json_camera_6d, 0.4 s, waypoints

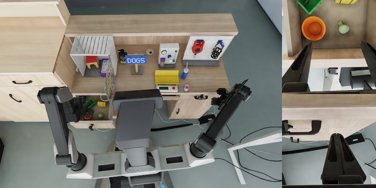R 539 31 1144, 1 -31 95, 100 -1 -1, 0. L -344 110 1019, 0 -2 100, 100 -1 0, 69. Camera 997, -2 -46 -89
{"right": {"position": [0.539, 0.031, 1.144], "rotation": [-0.013, -0.951, -0.310, 1.000, -0.009, -0.012], "gripper": 0.000}, "left": {"position": [-0.344, 0.110, 1.019], "rotation": [-0.015, -1.000, -0.024, 1.000, -0.015, -0.002], "gripper": 0.069}}

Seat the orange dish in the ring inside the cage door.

{"right": {"position": [0.539, 0.031, 1.144], "rotation": [-0.013, -0.950, -0.311, 1.000, -0.010, -0.013], "gripper": 0.000}, "left": {"position": [-0.342, 0.076, 1.020], "rotation": [-0.017, -0.991, -0.134, 1.000, -0.015, -0.011], "gripper": 0.070}}
